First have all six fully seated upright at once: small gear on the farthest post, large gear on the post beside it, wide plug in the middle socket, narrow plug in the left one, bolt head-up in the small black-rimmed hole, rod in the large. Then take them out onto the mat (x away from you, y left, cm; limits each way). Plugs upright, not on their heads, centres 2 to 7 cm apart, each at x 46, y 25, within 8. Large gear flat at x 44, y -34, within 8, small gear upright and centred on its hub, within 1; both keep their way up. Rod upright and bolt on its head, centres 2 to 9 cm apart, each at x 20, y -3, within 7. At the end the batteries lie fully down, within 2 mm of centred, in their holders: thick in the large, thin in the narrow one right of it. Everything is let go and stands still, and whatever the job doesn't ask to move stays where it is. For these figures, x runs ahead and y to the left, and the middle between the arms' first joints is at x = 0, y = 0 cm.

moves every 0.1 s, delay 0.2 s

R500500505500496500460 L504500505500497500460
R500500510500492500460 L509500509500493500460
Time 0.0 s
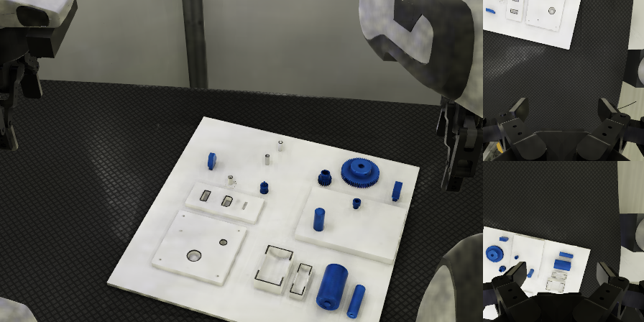C545 R559659406499600499487499401085e545571290 L434656419500600501488501401085e421572302

R501500524500484500460 L521500522500485500460
R503500534500476500460 L529501530499479500460
R503500545500470500461 L537501539499474500460
R503500548500467500470 L539500542499471500469
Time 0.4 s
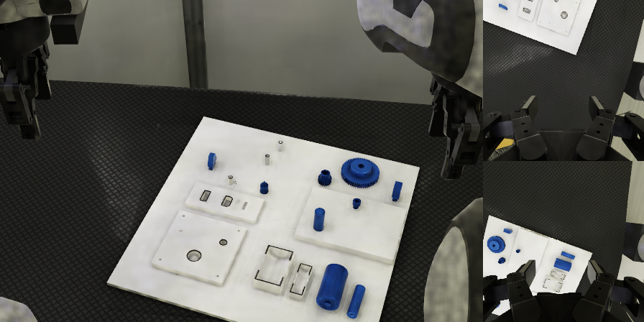C545 R559659414499600500511500401056e548569298 L441656427500600502509502400054e424569310

R503500549500466500478 L541499543500471500478
R504500548500465500487 L540499542499471500488
R504505546500464500500 L540501541500470500500
R503509543500463500500 L538503541499469500500
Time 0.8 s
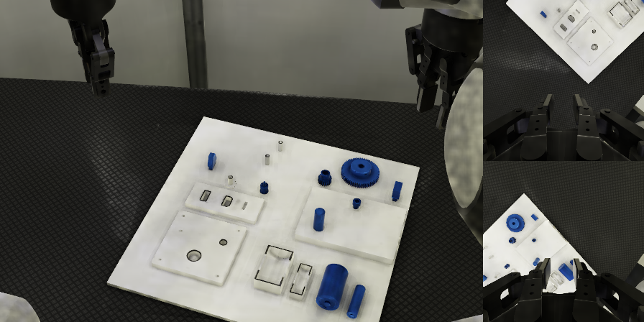C545 R560659433500600500559500420025e552564318 L458656444500600501551501414023e429565330

R502516537500465500500 L536508539499467500500
R502519532500468501500 L534513538499466500500
R501530526500483501500 L529519532500467501500
R501539523500496501500 L527522528500469501500
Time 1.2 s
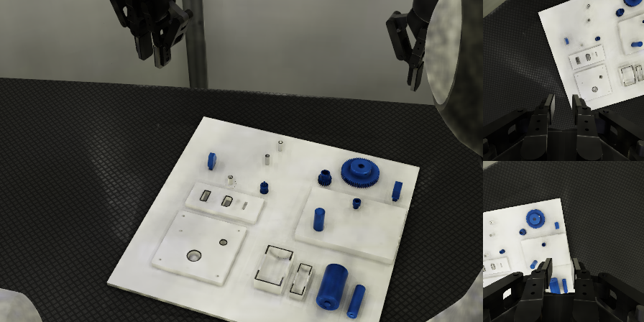C545 R561665449501600499592499461025e552565335 L474659459501600500586499449023e432565350

R500546516 L523530524500483501500
R500546510 L521537523500496500500
R500545503 L516544518
R500547501 L512546514
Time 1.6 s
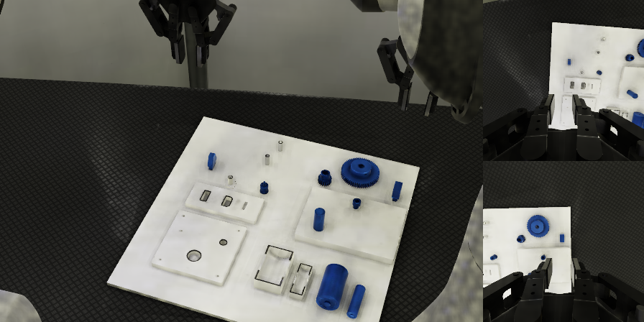C545 R561683455500600499593500464025e551568349 L484671469500600499597500474023e434570367

R500548501 L507547509
R500548502 L505548506
R500543501 L501549504
R500540501 L500549502
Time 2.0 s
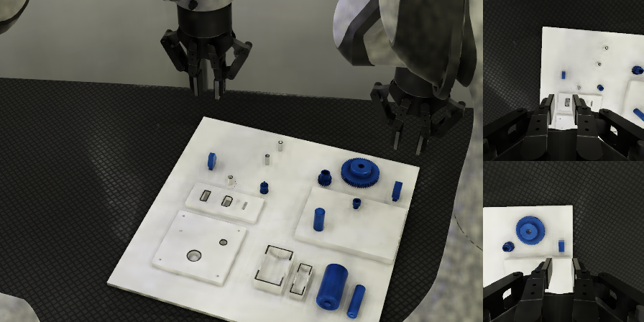C545 R561703455500600499593500464025e550572360 L487691473500600499597499474023e435577379

R499528502 L500546501
R499518502 L500544501
R500505502 L501530502
L500519502
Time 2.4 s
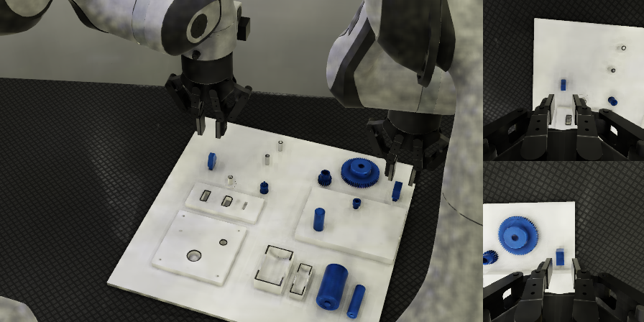C545 R561716455500600499593500464025e549576368 L487711473500600499597499474023e437582387

L500505502
hold
hold
hold
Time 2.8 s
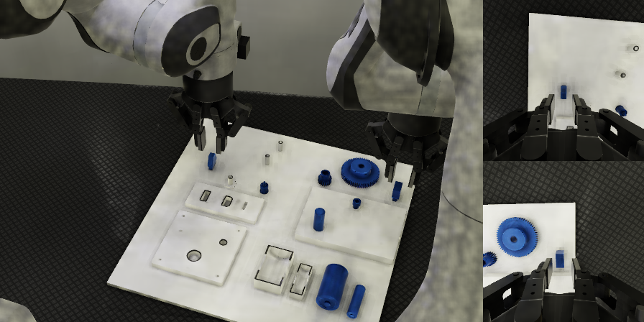C545 R561716456500600499593500464025e549577369 L487715473500600500597500474023e438586391

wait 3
R499506500500499500500 L500508501500502501500
R498513501500497500500 L500515501500504501500
R499517501 L501518501
R500516502 L500516501
R501507501501500500475 L499507501500500500476
R500502501501500500475 L500502501500500500476
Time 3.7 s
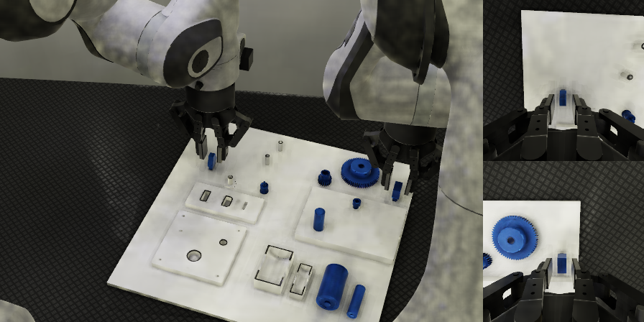C545 R561722456500600499594500467025e549579372 L487722473499600499596501471023e439588393

R499499500500500500478 L501499501500500500479
R499499499500500500487 L500499499500500500489
R500499499500500500489 L500500499500500500491
R500499499500500500489 L500500499500500500491
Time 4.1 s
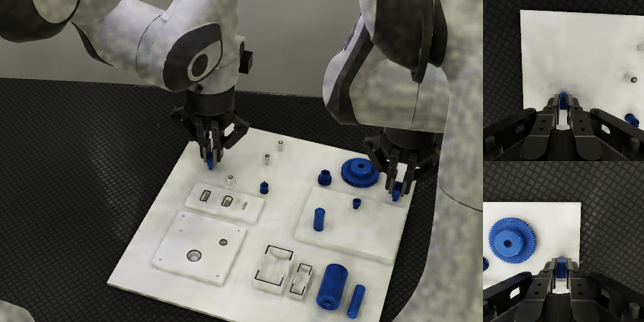C545 R561722456500600500594500467011e549580373 L488722474499600500596501471009e439589394

R500499499500500500489 L500500499500500500491
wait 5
L499494499
L499489498
L499479488
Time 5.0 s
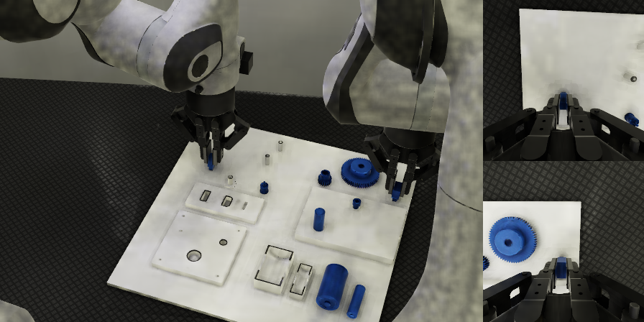C545 R561722456500600500594500467011e549580372 L487722473499600500596501471009e439588392

L498473478
L497480464500503499491
L495490458500504499491
L496508465500503499491
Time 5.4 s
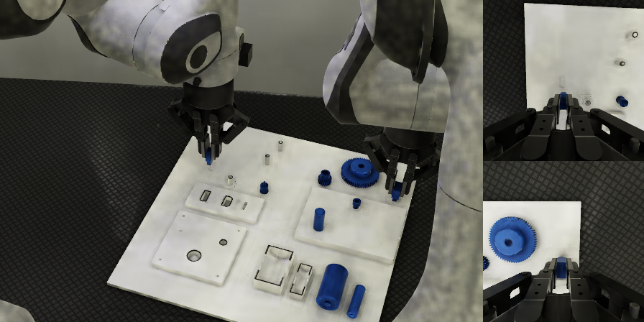C545 R561722456500600500594500467011e549580372 L486713466499600500595501469009e438582386

L498516478
L500517493
L500514499
L501506502
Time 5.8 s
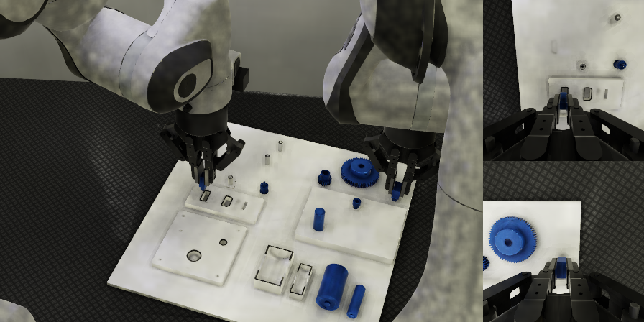C545 R561722456500600500594500467011e549580372 L485718455499600500594501467009e437578381

L501501502
L501499501
hold
hold
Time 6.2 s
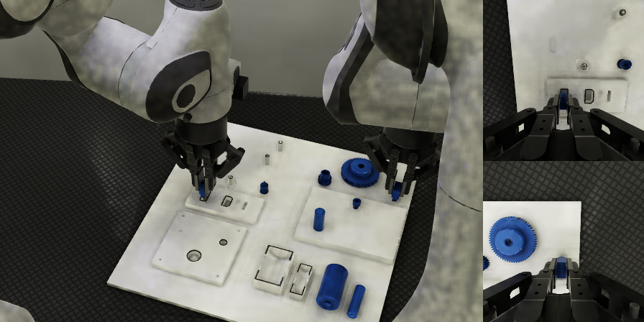C545 R561722456500600500594500467011e549580372 L485719455499600500594501467009e438579383

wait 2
L501502501
L501503501
L501505501
L501506501
L501507501
L501508501
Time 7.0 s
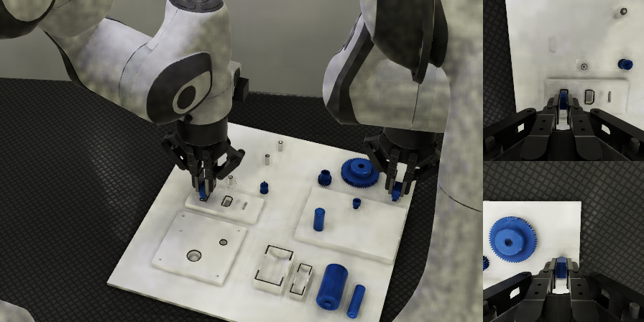C545 R561722456500600500594500467011e549580372 L485721455499600500594501467009e438580383

L500506501
L500503502
L501500501
hold
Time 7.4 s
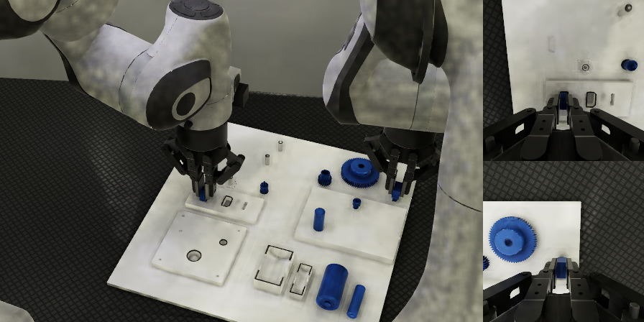C545 R561722456500600500594500467011e549580372 L485723455499600500594501467009e438581384

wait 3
R498495500 L500500501499500500514
R496489499 L500500501499501500511
R482478498 L500494501500501500511
R470473498 L501488500
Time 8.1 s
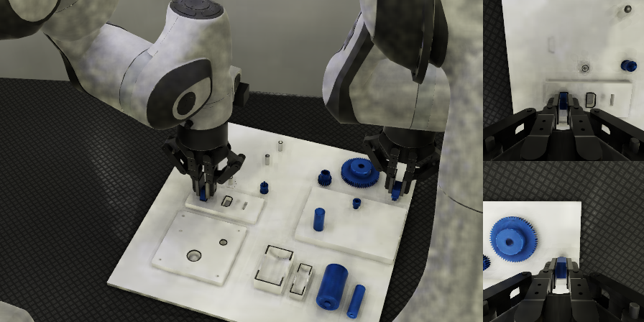C545 R560720456500600500594500467011e548578370 L485722455499600500594501466016e438580384

R449481497 L495475497
R439493496 L489467495
R434503495 L467472491
R435502497 L452483487
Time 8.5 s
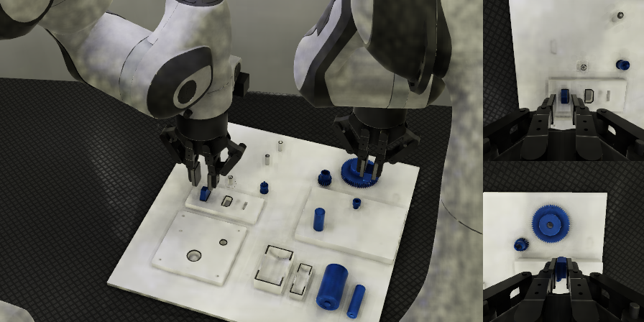C545 R541712454500600499594500467011e544575365 L483714455499600501594501466020e436577379

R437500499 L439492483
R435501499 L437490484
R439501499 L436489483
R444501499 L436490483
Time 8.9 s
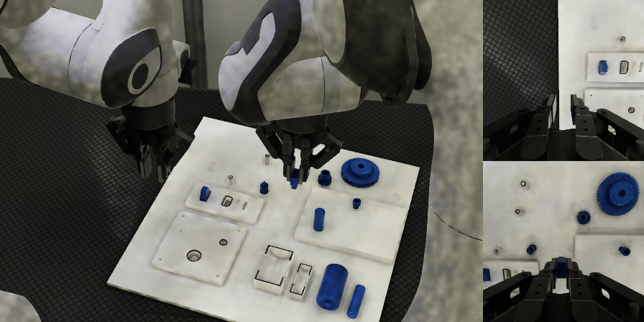C545 R513712453500600500594500467011e537576365 L460708450499600500594501466020e431570367

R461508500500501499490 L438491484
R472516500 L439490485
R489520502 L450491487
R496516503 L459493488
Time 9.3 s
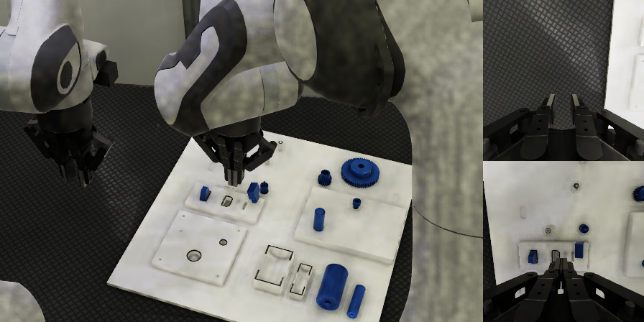C545 R495715452501600500594499466001e531579367 L433704444499600500594501466020e427566356

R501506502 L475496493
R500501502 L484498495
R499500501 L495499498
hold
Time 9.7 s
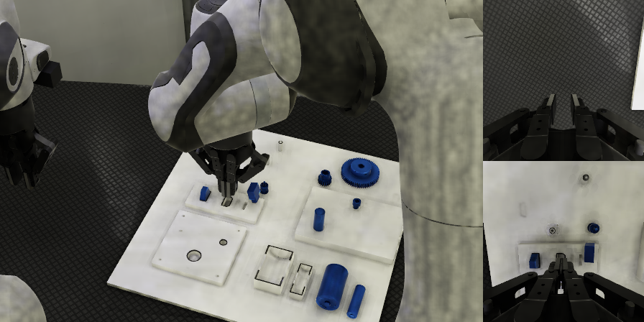C545 R494719452501600500594499466001e529581370 L420702441499600500594501466020e425565351

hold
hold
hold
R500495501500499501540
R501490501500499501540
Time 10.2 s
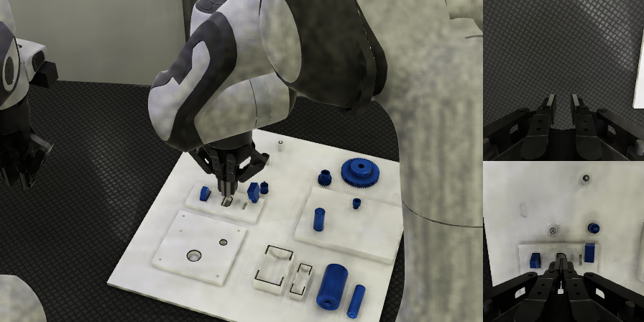C545 R494719452501600500594499466001e529581370 L420701441499600500594501466020e425565350

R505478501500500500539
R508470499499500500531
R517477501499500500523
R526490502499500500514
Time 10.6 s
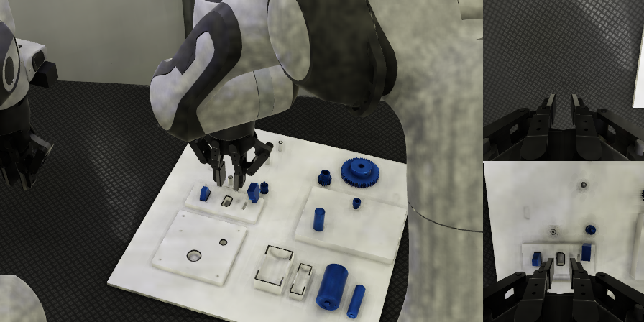C545 R496711453500600500594500467029e532579368 L420701441499600500594501466020e425565350

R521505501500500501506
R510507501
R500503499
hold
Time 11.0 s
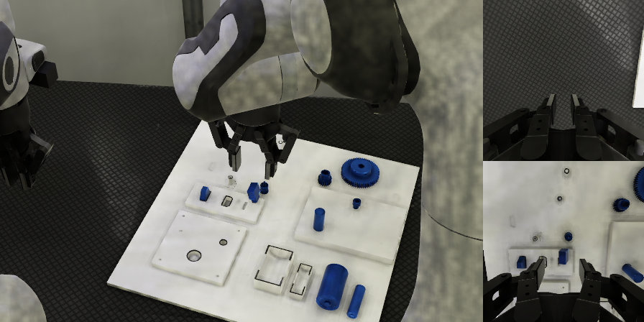C545 R504710454500600500594500467044e535576365 L420701441499600500594501466020e425565350

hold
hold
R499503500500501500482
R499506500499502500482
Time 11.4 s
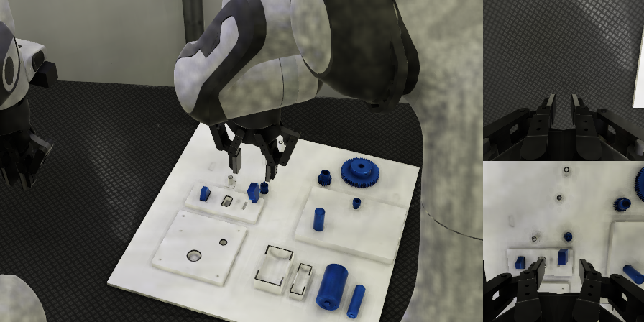C545 R504710453500600500594500467044e535577366 L420701441499600500594501466020e425565350

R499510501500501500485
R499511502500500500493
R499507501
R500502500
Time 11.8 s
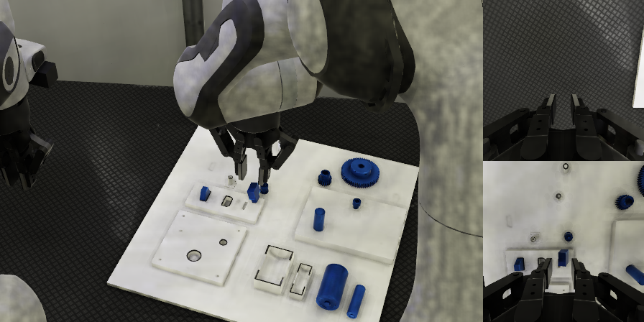C545 R504713453500600500594500465025e534577367 L420701441499600500594501466020e425565350

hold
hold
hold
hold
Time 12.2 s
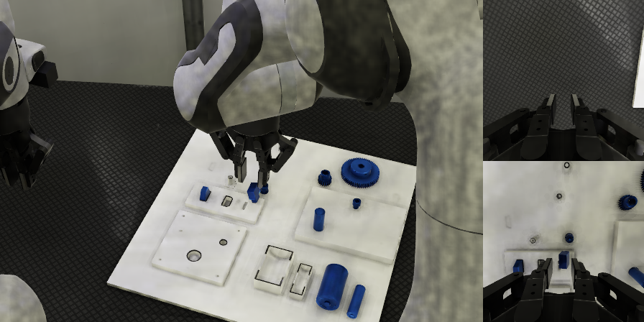C545 R503714454500600499594500466025e534578368 L420701441499600500594501466020e425565350

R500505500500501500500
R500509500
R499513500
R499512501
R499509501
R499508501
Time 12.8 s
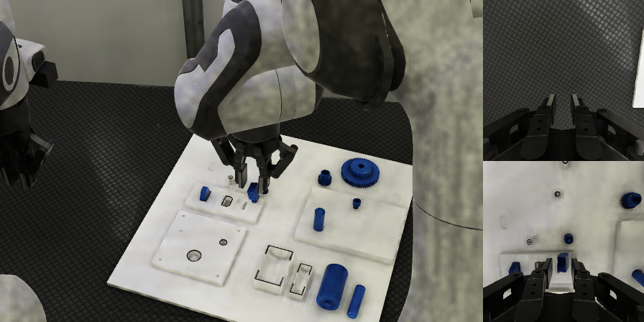C545 R504718453500600499594500465025e533579369 L420701441499600500594501466020e425565350

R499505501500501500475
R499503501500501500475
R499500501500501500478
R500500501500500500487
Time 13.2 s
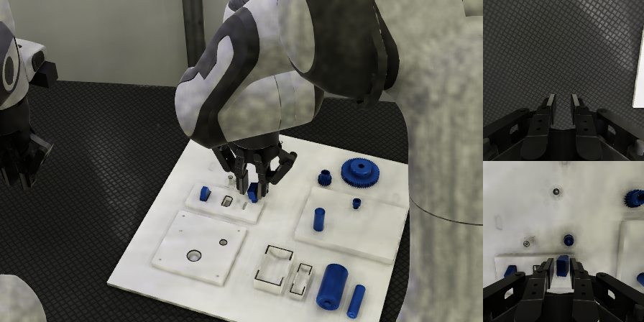C545 R504720453500600499593500464013e533580371 L420701441499600500594501466020e425565350

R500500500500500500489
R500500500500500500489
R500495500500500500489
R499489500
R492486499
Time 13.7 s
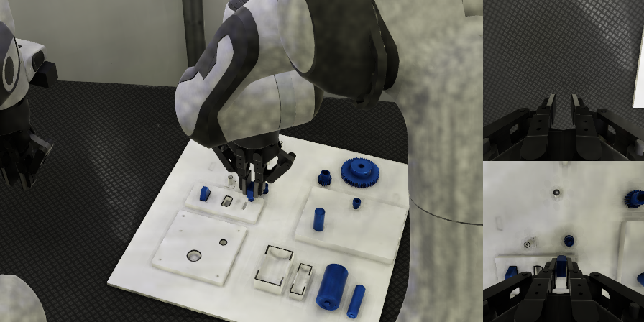C545 R504720453500600499593500464011e533580370 L420701441499600500594501466020e425565350

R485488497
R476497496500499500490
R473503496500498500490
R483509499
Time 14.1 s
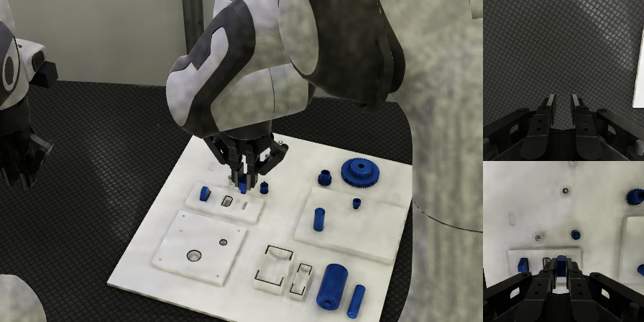C545 R498715452500600500594500465011e532579369 L420701441499600500594501466020e425565350

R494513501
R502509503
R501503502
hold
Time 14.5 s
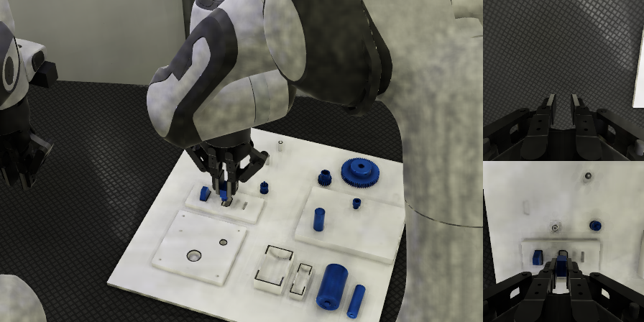C545 R494719452500600499594500466011e530581370 L420701441499600500594501466020e425565350

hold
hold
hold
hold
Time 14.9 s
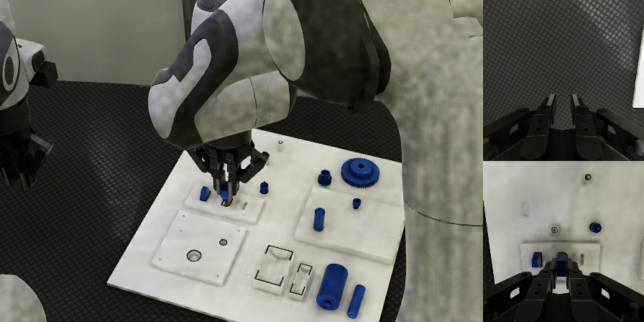C545 R494719452500600499594500466011e530581371 L420701441499600500594501466020e425565350

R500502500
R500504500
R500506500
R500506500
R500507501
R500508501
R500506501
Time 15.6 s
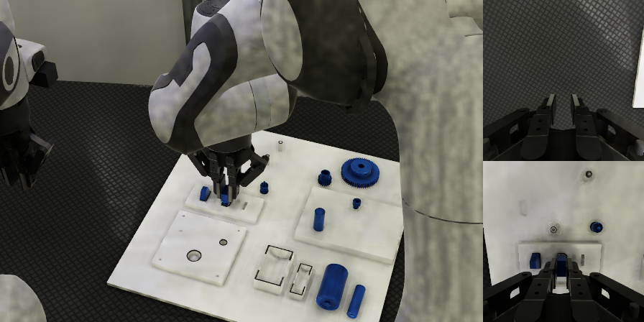C545 R494721452500600499594500466011e529582371 L420701441499600500594501466020e425565350

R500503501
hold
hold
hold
